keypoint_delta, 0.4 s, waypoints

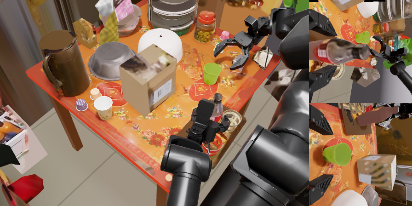R 305 841 911, -71 50 -49, -57 0 82, 100. L 222 807 599, 38 50 78, 90 -1 -44, 80. Camera 921, 0 78 63, 100 0 0

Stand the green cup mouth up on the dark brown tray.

R472519480499501504503502496 L476468466503501499495500502
